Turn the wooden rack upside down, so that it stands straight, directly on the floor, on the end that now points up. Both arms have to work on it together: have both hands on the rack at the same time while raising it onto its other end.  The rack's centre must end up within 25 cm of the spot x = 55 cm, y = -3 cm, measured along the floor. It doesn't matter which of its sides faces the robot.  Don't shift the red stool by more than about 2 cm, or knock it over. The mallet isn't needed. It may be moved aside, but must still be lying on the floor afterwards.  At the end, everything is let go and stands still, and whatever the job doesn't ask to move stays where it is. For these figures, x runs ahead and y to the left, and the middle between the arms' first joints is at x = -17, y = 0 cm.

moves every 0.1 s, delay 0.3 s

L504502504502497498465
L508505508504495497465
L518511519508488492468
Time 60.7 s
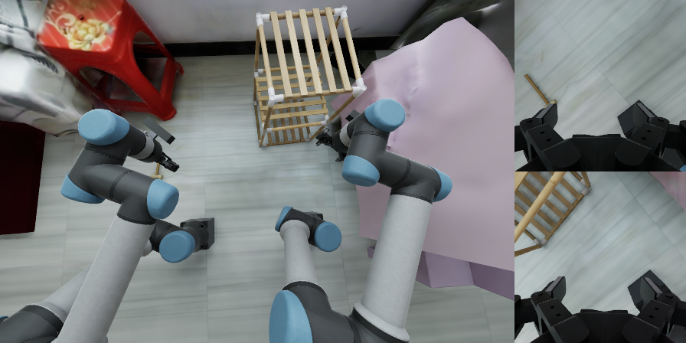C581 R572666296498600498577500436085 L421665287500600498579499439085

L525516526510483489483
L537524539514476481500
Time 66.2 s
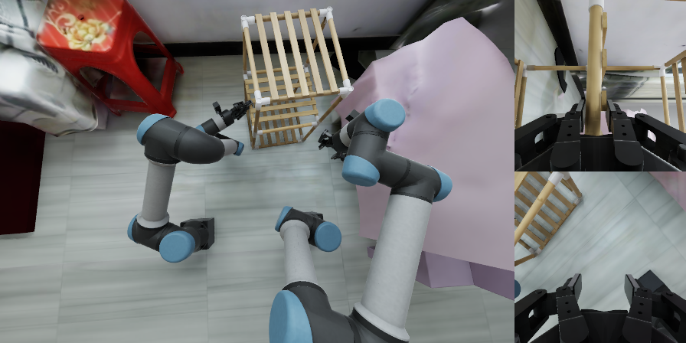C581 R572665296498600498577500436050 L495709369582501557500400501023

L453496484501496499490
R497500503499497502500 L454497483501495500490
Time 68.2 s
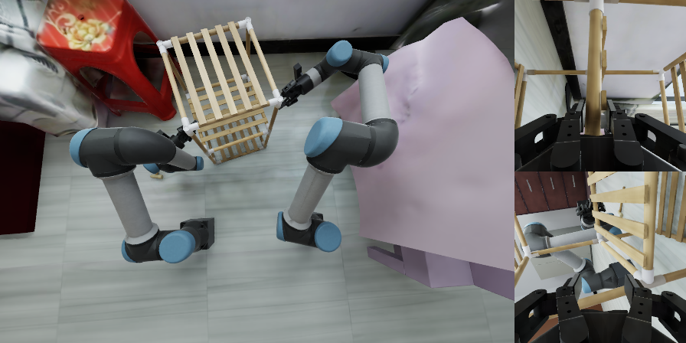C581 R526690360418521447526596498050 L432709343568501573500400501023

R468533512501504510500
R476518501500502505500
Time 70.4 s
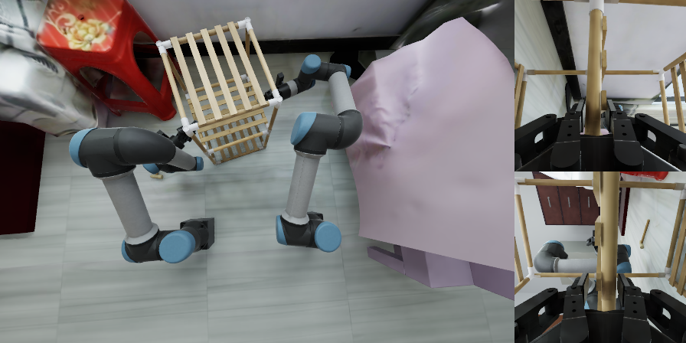C581 R507710372410500455500600500023 L432709343568501574500400501023

R500497500500500500477 L500498500
R500495500 L500496500
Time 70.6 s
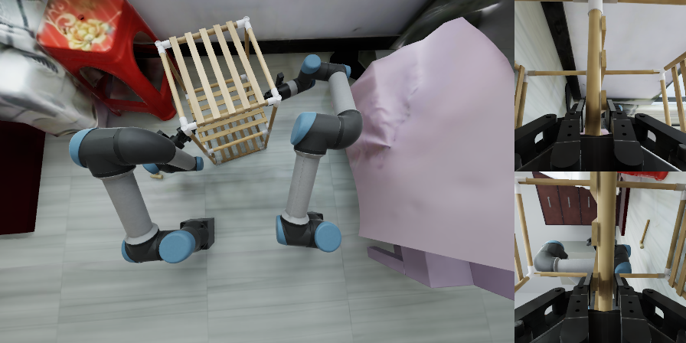C581 R507710372410500455500600500023 L432709343568501574500400501023

R500488500498500499490 L499489501498501499490
R500481500497501498490 L499482502497501498490
R499472500493501496490 L498474502493501497490
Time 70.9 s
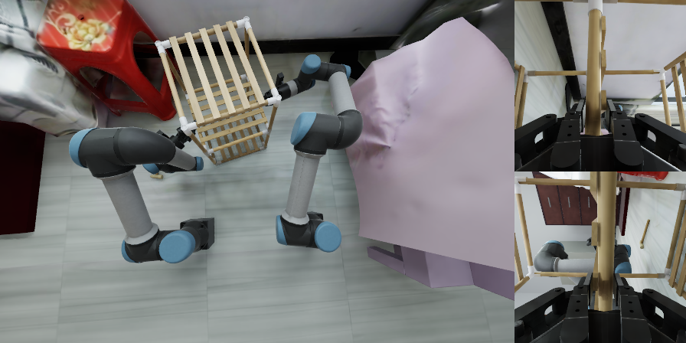C581 R507710372410499455500600499023 L432709343568501574500400501023

R499467500491501496490 L498471502490501496490
R498466499486501494490 L498469502486502494490
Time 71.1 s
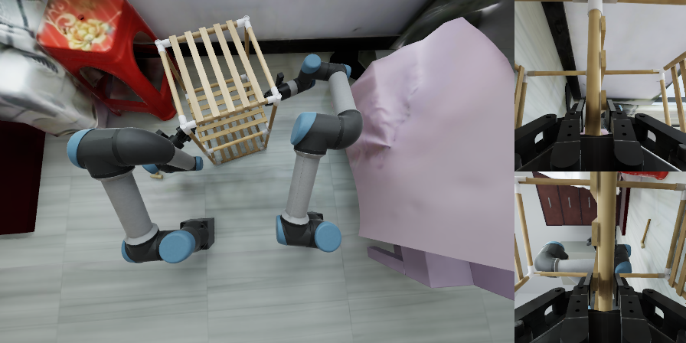C581 R507708372410499456500600498023 L431708343568501573499400503023

R498466499483502493490 L497470503483502493490
R498470499479502491490 L497474503479502492490
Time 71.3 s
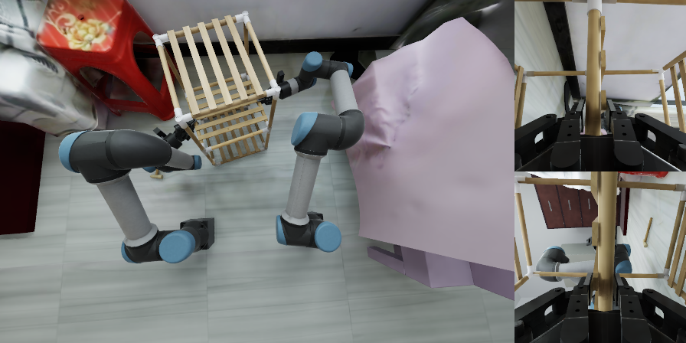C581 R507704372410499456503600493023 L431703343568504573497400508023

R498474500476502491490 L497477502476502491490
R498482500474502490490 L497485502474502490490
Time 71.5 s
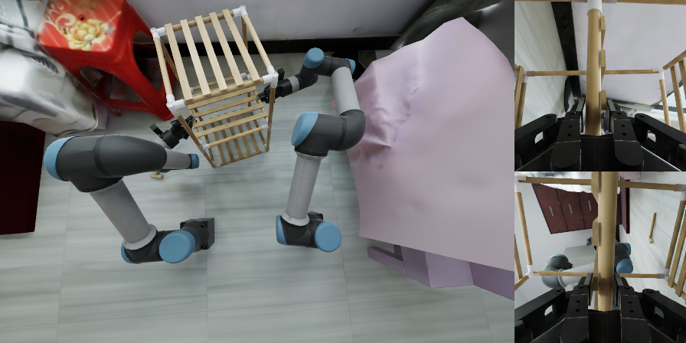C581 R506697371410498457507598480023 L430697344570509571492402520023

R498486500473502489490 L497490502473502490490
R497490499473502489490 L496495503473502490490
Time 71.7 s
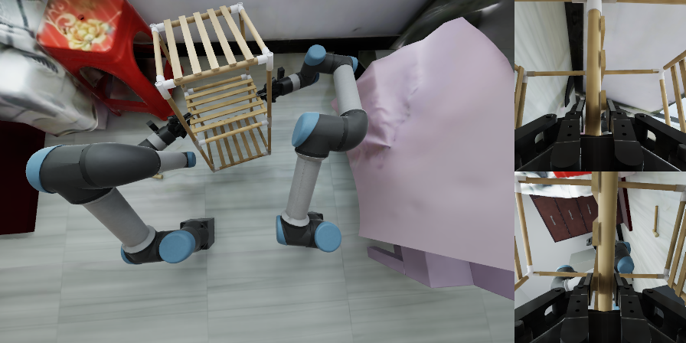C581 R506694371409497458511595469023 L430694344571515569489406531023

R497492499472502490490 L496495503473502490490
R497493500472502490490 L496495503473502490490
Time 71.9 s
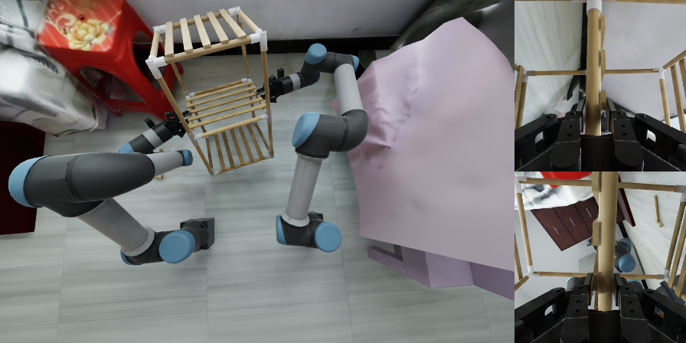C581 R505692371408496460518584449023 L429692345573524564482416551023

R497492500472501490490 L496495503473502490490
R497492500472501490490 L496494503473502491490
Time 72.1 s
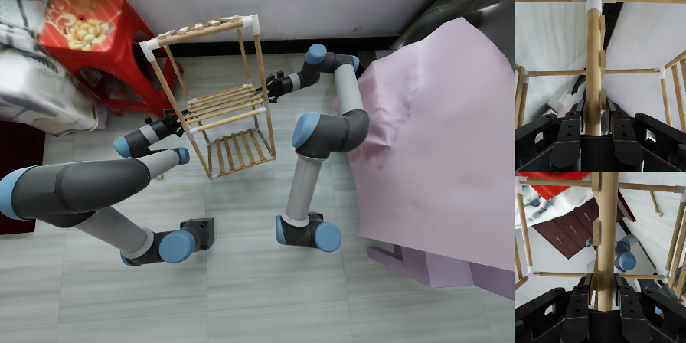C581 R504691371407495462522573435023 L428692345575530559477428566023

R497491500472501491490 L496493504473501491490
R496491500472501490490 L495492503473501491490
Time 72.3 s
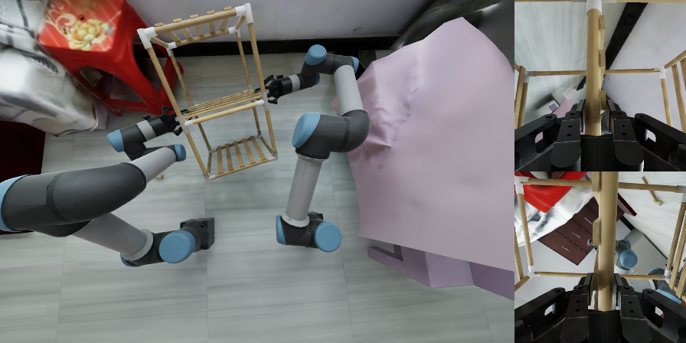C581 R504691371407494464525562425023 L427692346577534554475439575023

R496490500473501490490 L495492503473501490490
R496490501473501490490 L495492503473501490490
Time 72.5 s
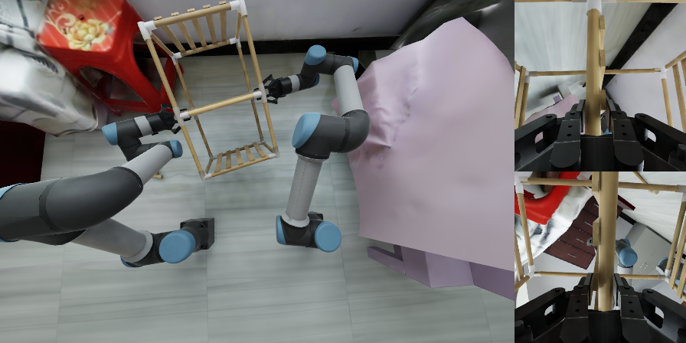C581 R503690371406493466528545415023 L427691346580539546473455585023

R496490501473501491490 L495491503473501491490
R496491501472501491490 L495491502473500491490
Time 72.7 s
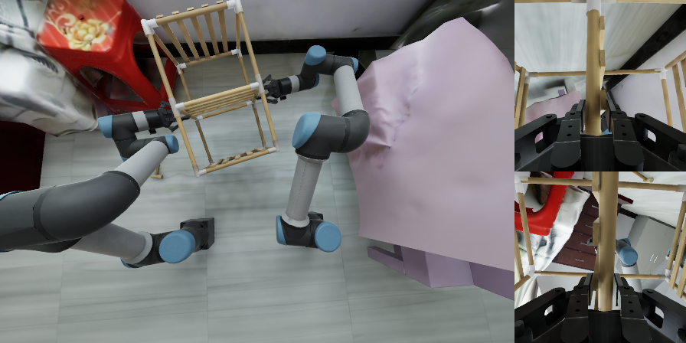C581 R503689371406492467529527408023 L426691346582542538471473592023

R495491501472500491490 L495491502473500491490
R496491502472500491490 L496491502473500491490
